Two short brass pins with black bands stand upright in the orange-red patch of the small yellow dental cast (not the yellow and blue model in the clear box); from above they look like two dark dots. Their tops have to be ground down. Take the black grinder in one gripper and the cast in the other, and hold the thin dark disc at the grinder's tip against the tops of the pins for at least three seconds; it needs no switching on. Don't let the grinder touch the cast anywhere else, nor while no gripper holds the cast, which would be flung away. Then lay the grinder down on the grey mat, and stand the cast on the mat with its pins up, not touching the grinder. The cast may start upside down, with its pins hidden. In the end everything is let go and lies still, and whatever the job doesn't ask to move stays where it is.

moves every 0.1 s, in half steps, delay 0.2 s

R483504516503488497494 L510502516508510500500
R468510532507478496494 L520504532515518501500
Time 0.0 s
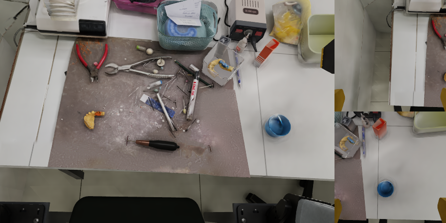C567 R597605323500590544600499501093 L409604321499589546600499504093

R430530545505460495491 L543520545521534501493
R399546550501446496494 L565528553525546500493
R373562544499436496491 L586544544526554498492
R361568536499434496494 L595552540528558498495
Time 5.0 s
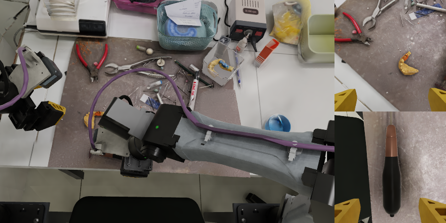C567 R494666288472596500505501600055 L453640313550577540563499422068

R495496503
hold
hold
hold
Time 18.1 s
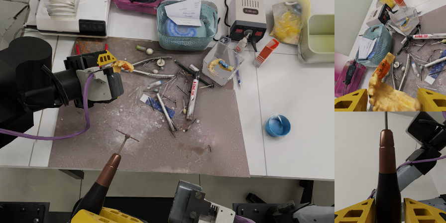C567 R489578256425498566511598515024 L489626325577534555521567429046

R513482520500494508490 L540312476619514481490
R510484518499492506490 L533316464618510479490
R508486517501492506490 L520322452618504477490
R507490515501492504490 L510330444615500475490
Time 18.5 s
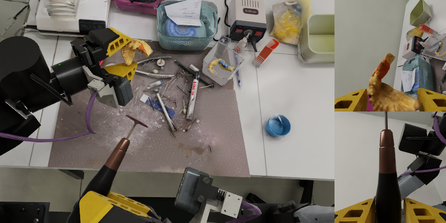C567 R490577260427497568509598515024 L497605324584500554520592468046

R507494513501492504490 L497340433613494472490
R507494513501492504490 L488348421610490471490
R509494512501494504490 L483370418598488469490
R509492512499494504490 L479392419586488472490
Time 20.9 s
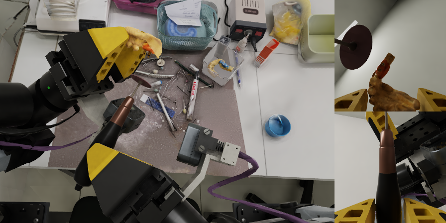C567 R490577271427497568510598515024 L499571305576442529539577550046

R506494499
hold
hold
hold
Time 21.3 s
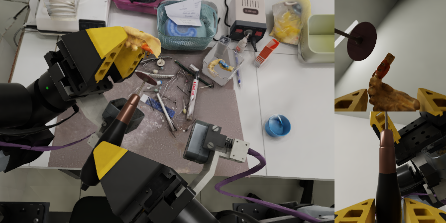C567 R492576271425496567508599515024 L499571304576442529540577551046

R500494500
R500496500
R500496500
hold
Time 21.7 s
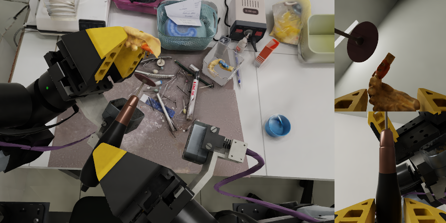C567 R491576271425496566508599515024 L499571304576442529540577551046

hold
hold
hold
R497500505
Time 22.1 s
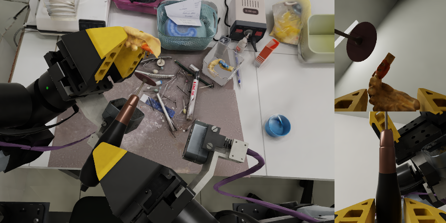C567 R491575271425495566507599515024 L499571304576442529540577551046

R496498509
R493498514500504500490
R491496516
R492496512
R492496510
R494494508
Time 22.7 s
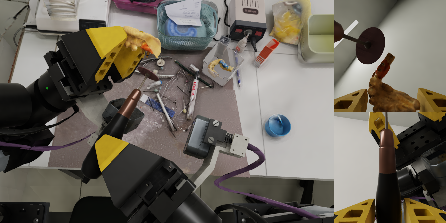C567 R492575274427495568507599514024 L499571304576442529540577551046

R494494508
R496494509
R498494509
R497494505
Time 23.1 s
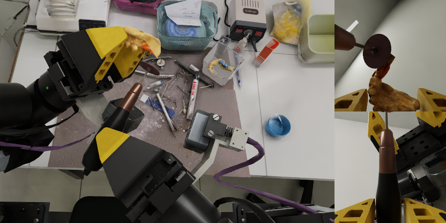C567 R492575275427495568507599514024 L499571304576442529540577551046

R498494502
R498494500
R498494500
R500494500
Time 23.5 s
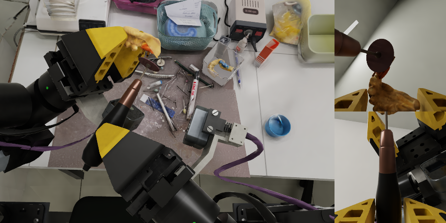C567 R492575276427495568506599514024 L499571304576442529540577551046

R500494500
R500494500
R500494500
R500492500
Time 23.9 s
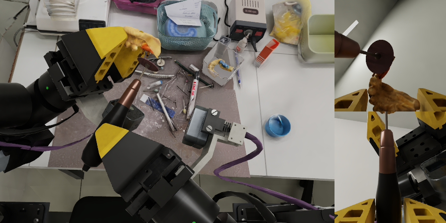C567 R491576276427495568507599514024 L499571304576442529540577551046

R500492500
R500494500
hold
hold
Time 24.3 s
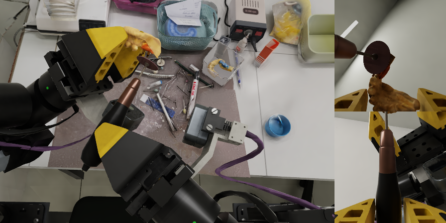C567 R492575276426495568507599514024 L499571304576442529540577550046

hold
R500500502
R503500503
R503498505
R503498505
R503498505
R505496505
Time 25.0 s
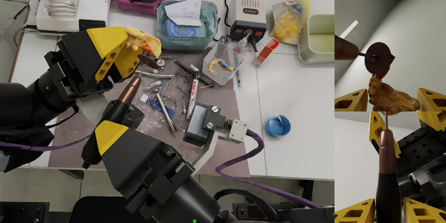C567 R492575277427496568508599514024 L499571304576442529540577550046

R505494505
R507494505
R509492504
R510492506
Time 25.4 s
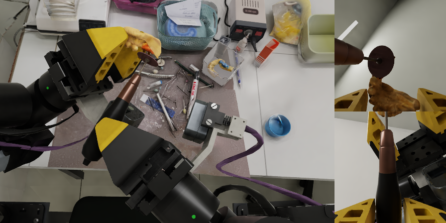C567 R491575278426496568508599515024 L499571304576442529540577550046

R512490506
R512490506
R512490506
R512490506
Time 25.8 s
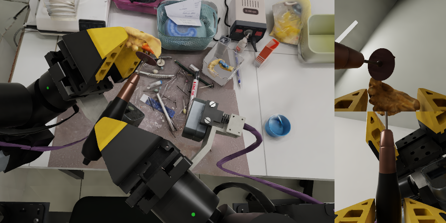C567 R491575278426497567509599515024 L499571304576442529540577550046

R512490506499502504490
R512490506499504504490
R510492506499504504490
R507494505
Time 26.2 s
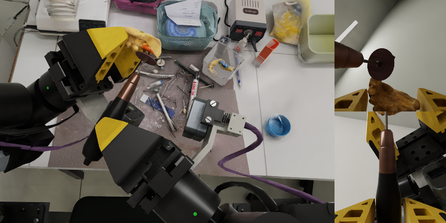C567 R492575278425496566508599514024 L499571304576442529540577550046

R505496505
R505496505
R505496505
R505496505
R505496505
R505496505
R505496505
R505496505
R505496503
R505496503
R505496503
R503496503
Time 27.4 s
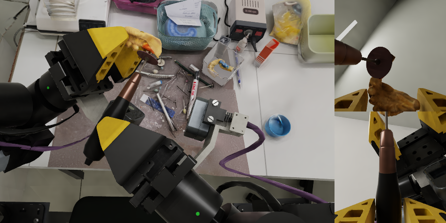C567 R492575278425496566507599514024 L499571305576442529539577550046

R503496503
R503496503
R503496503
R503498503
R503498503
R503498503
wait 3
R502500502
R504500501
R504500501
R506500501
R506502501
R504502501
R504502501
R504502501
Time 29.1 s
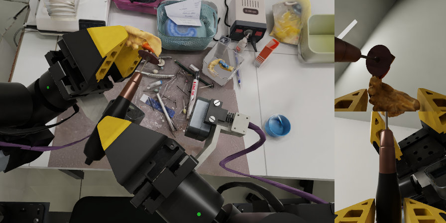C567 R492574277426495567506599514024 L499571305576442530539577550046

R504502501
R502504502
R502504502
R500506502
R500506502
R500506502
R500506502
R500506502
R498504500
R498504500
R498504500
R498504500
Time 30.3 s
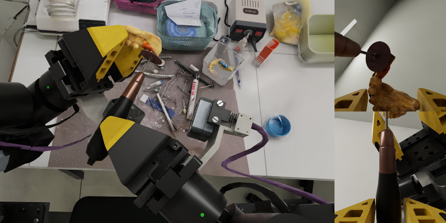C567 R493574277426495567506599514024 L499571305576442530539577550046

R498504500
R498504500
R498504500
R498504500
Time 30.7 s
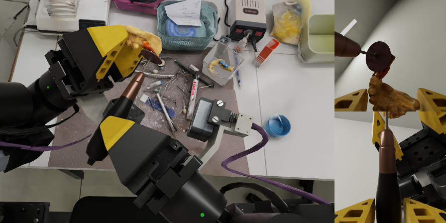C567 R493574277426495567506599514024 L499571305576442530539577550046

hold
R498504500
hold
hold
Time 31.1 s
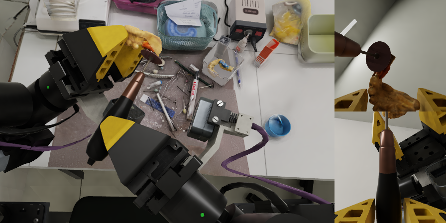C567 R493574277426495567506599514024 L499571305576442530539577550046

hold
hold
hold
hold
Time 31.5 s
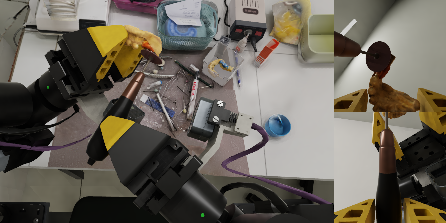C567 R493574277426495567506599514024 L499571305576442530539577550046

hold
hold
hold
hold
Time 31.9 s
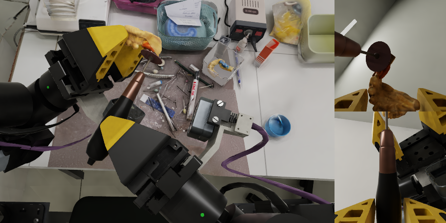C567 R493574278426495567506599514024 L499571305576442530539577550046

hold
hold
hold
hold
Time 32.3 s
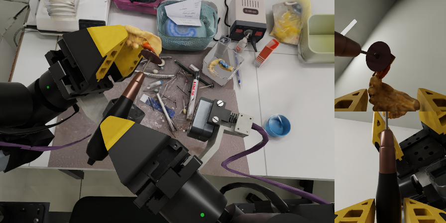C567 R493574278426495567506599514024 L499571305576442530539577550046

hold
hold
hold
hold
